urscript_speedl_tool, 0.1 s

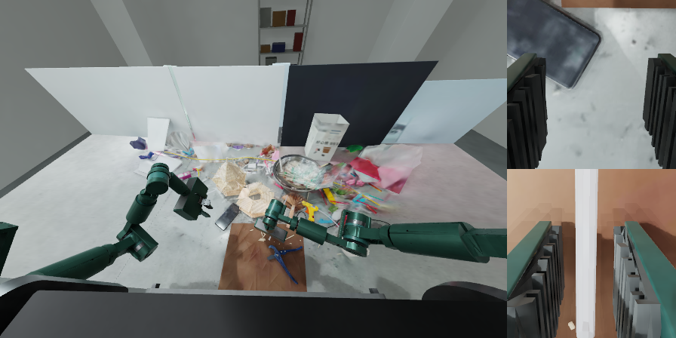R 65 823 262, 10 98 18, 89 0 -46, 17. L -239 616 300, 27 96 -2, -10 1 -100, 33. Base. Camera 844, -3 74 67, 100 4 0

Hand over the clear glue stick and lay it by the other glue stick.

speedl(in_tool([0.005, 0.000, 0.012, 0.00, 0.00, 0.00]), a=5) # right
rq_move(202) # right
speedl(in_tool([0.000, 0.000, 0.000, 0.00, 0.00, 0.00]), a=5) # left
rq_move(150) # left
set_base([0.000, 0.000, 0.00])
